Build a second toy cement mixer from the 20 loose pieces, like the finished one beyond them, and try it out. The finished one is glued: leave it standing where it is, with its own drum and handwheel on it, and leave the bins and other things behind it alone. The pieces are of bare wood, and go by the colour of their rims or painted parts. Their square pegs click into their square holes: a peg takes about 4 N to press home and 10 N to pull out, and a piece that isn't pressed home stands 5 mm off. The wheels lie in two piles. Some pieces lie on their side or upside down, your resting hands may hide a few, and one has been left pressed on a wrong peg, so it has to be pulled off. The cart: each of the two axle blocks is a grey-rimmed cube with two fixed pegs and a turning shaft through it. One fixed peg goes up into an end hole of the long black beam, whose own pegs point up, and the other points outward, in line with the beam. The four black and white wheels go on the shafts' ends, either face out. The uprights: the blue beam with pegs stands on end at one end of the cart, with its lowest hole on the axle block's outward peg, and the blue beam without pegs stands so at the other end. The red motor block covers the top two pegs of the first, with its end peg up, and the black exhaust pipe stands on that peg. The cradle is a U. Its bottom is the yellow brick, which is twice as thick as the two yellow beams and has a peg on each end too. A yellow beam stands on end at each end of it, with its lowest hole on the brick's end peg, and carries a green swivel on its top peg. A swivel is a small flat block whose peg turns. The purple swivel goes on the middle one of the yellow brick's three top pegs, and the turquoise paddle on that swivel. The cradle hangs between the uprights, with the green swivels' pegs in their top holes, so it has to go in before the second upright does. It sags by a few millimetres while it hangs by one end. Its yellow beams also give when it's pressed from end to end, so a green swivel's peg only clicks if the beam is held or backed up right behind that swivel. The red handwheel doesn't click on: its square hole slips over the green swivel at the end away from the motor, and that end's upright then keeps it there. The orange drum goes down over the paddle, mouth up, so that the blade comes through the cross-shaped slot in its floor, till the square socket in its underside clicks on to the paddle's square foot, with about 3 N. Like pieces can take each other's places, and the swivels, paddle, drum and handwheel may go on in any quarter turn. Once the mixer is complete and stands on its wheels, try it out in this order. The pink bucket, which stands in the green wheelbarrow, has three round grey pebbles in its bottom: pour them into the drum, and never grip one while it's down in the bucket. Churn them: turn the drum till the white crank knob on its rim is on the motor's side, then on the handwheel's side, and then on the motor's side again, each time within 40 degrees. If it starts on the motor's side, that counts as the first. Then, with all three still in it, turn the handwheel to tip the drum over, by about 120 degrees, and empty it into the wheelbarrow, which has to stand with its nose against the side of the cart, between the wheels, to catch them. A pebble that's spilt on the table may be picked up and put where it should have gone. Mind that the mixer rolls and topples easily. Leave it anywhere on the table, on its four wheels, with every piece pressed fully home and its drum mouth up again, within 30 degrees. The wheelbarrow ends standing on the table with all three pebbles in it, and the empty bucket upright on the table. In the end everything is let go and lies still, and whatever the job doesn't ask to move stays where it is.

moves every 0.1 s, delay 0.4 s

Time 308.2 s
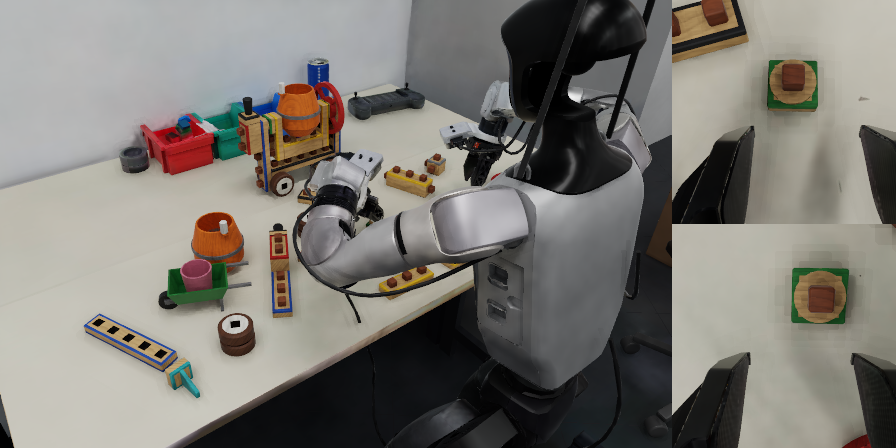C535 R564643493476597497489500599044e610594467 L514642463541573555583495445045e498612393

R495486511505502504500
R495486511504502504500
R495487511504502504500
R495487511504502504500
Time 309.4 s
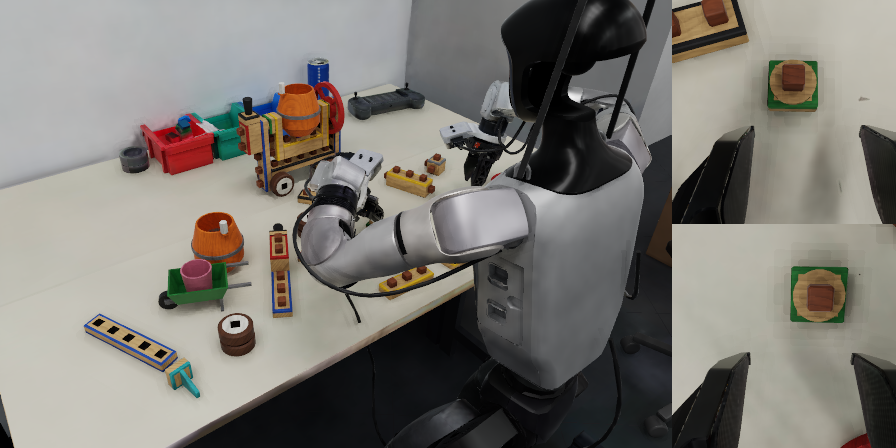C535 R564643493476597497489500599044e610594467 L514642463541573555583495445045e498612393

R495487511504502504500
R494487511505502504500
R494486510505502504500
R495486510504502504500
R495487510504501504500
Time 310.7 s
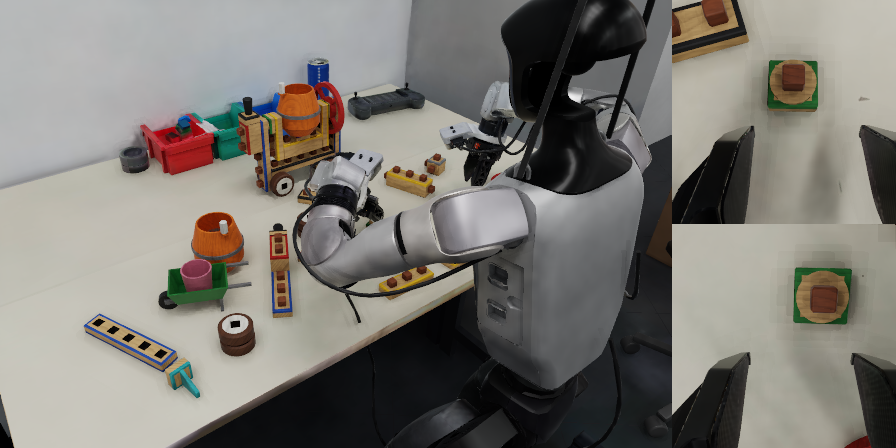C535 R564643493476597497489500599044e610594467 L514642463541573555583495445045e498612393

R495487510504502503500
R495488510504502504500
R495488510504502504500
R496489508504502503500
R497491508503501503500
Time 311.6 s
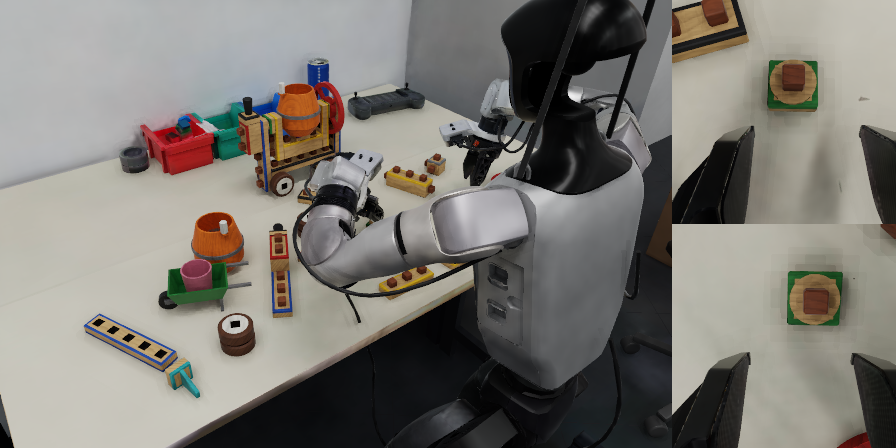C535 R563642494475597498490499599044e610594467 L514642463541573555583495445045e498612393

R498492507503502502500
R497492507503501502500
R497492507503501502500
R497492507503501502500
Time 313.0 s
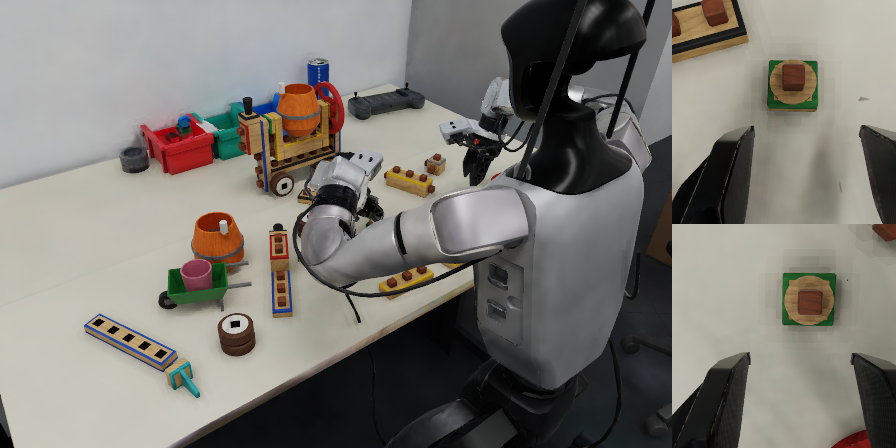C535 R563641494474596499490498599044e610594467 L514642463541573555583495445045e498612393

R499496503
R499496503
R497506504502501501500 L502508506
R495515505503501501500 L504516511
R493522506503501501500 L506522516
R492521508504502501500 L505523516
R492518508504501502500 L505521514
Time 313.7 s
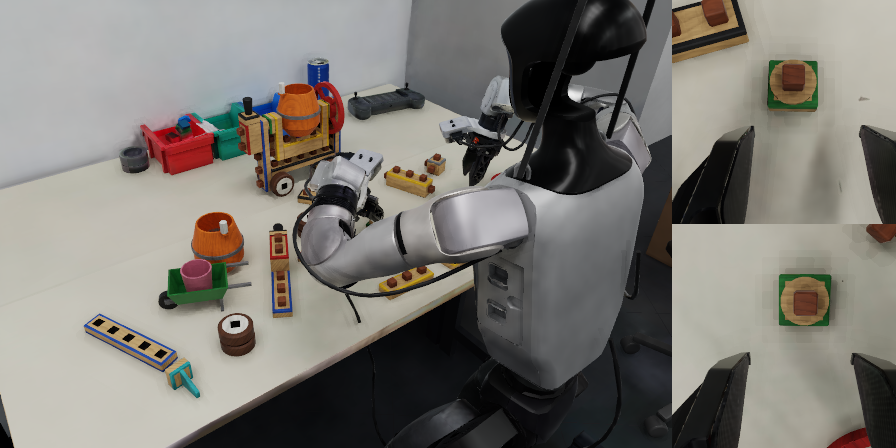C535 R563641495474596499490498599044e610594467 L514642463541573555583495445045e499612394

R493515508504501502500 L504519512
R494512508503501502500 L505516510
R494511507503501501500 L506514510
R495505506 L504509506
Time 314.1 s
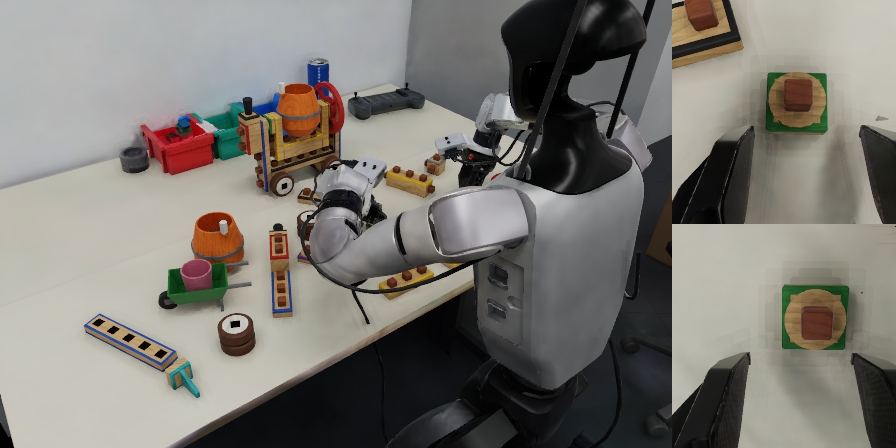C535 R561650494475597499490498600044e608599467 L517649468541573555583495445045e502614397

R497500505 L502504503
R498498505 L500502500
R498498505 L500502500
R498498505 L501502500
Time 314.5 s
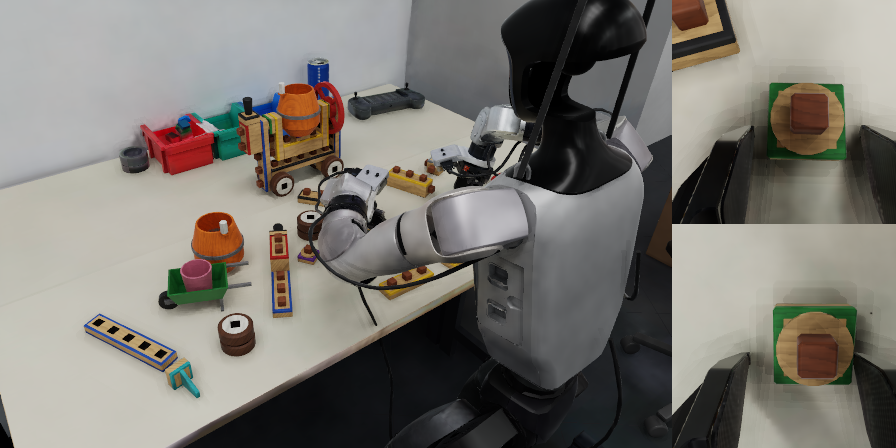C535 R560656495474597501491497600045e607602466 L518654471541572555583495445045e504616400

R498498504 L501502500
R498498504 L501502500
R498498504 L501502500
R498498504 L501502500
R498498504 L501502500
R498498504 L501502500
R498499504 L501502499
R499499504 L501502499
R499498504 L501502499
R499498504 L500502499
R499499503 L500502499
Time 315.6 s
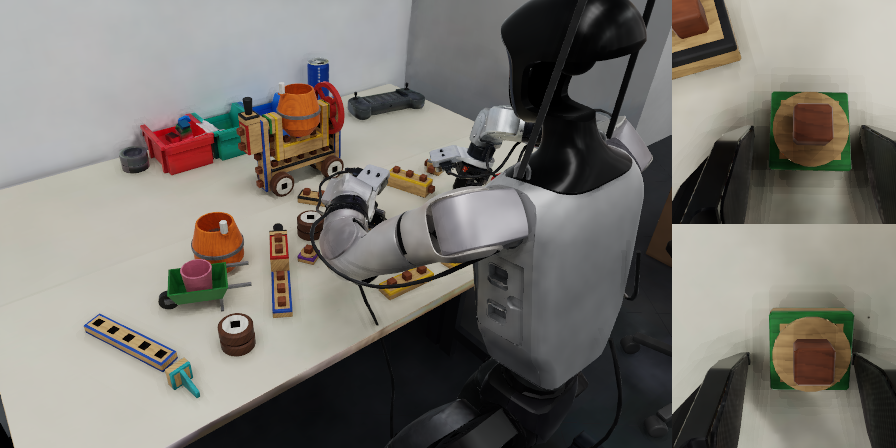C535 R560656495474596501491496600045e606603466 L518654472541572556583496444045e505616401

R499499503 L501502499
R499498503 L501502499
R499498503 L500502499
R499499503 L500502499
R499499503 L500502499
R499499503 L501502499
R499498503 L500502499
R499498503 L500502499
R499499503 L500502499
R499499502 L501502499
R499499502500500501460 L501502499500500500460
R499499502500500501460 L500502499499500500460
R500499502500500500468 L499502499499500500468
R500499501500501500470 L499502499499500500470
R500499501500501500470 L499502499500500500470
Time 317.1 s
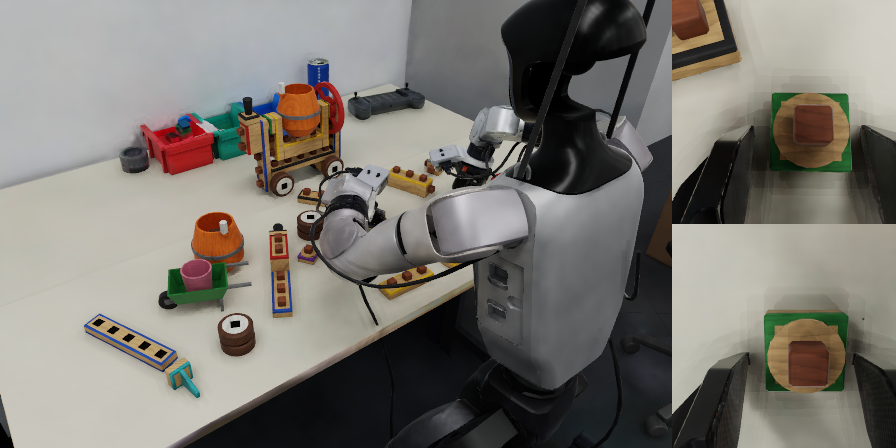C535 R559656495473596502491496599032e606603466 L519654472541572556583496444033e505616401

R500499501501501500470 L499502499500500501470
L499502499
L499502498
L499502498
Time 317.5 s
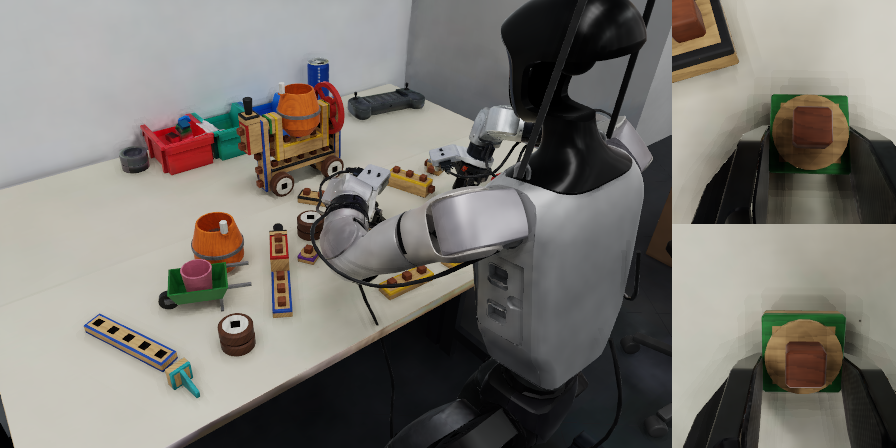C535 R559656496473596502491496599031e606603466 L519654472541572555583496444031e505616401

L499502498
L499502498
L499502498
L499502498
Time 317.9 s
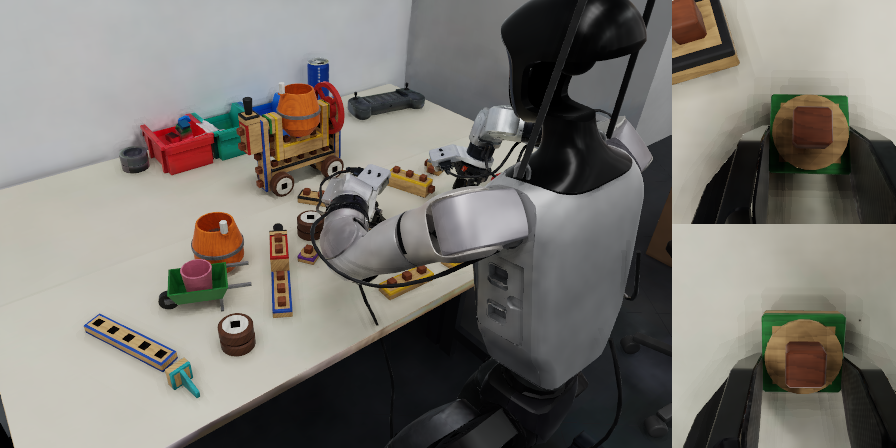C535 R559656496473596502491495600031e606603466 L519654472541572556582497443031e505616401

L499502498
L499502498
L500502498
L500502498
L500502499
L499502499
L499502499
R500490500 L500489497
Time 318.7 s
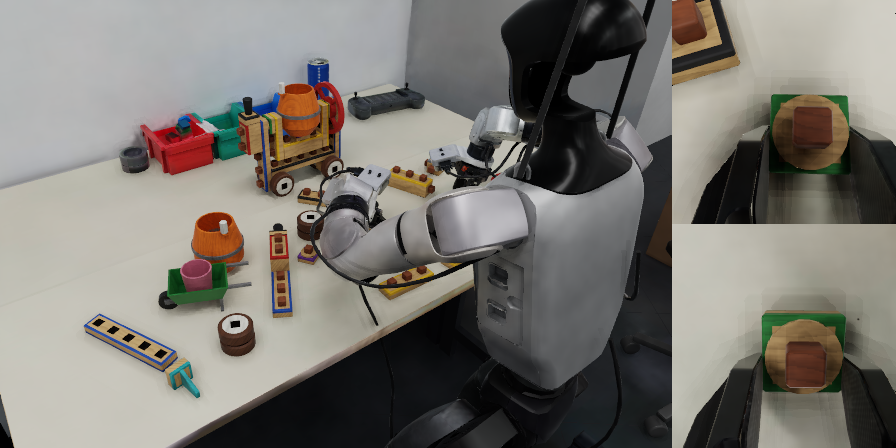C535 R559656496473596503492495600031e606603466 L519654472541572556583497444031e505616401

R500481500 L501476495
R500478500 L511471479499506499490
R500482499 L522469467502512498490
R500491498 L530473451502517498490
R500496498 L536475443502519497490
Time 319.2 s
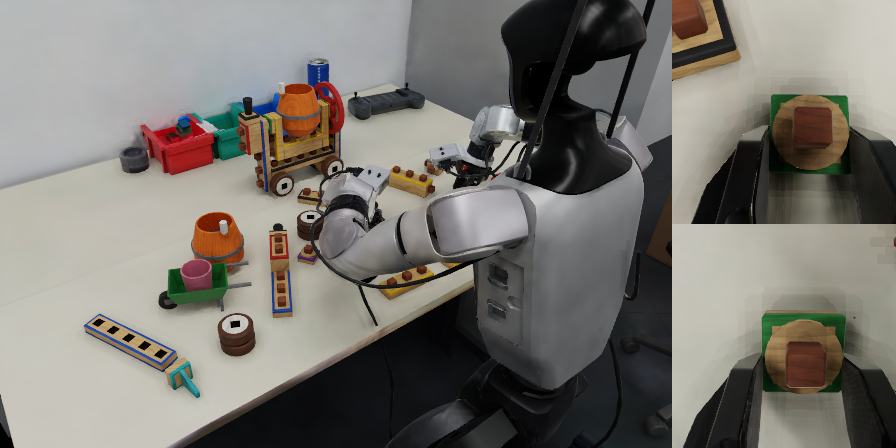C535 R559653497473596504492493599031e606602466 L517653470539575554583497445031e503616399

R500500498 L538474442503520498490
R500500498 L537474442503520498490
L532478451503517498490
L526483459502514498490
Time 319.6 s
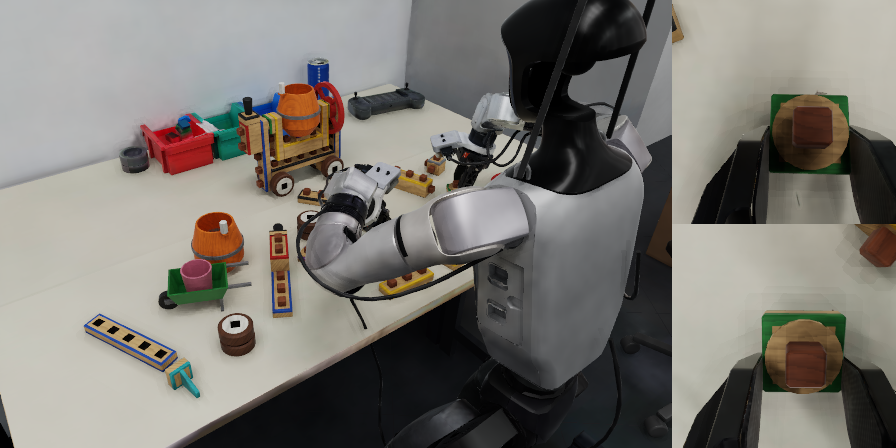C535 R559648497473596504492493599031e607599467 L522646458545575549576496435031e499614391

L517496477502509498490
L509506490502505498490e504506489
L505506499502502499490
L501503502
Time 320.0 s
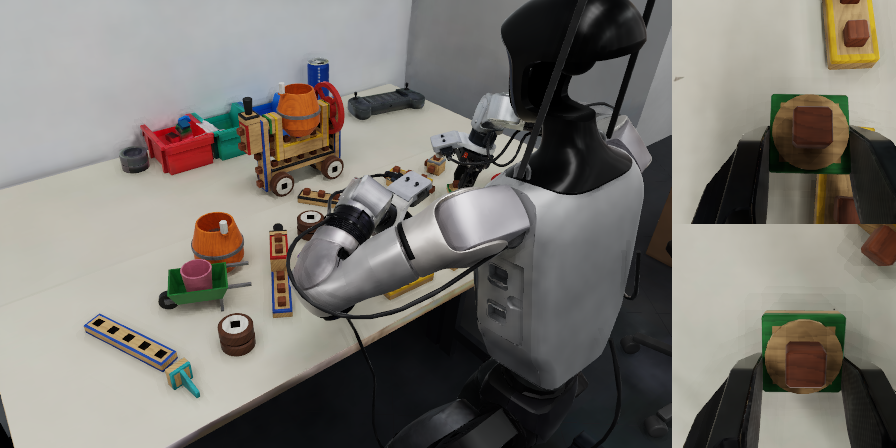C535 R559649497473596504492493599031e607599467 L534640437556574538560496420031e496612378

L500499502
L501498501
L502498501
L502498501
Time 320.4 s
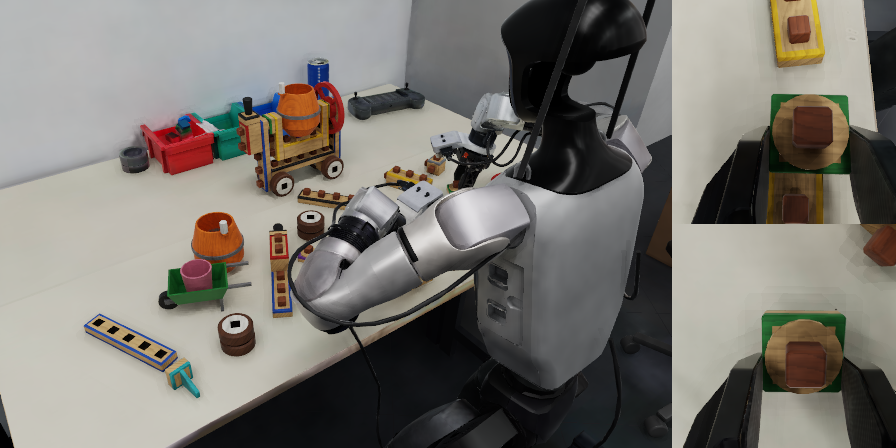C535 R559649497473596504492494599031e607599467 L536642434558573536557495418031e496612375

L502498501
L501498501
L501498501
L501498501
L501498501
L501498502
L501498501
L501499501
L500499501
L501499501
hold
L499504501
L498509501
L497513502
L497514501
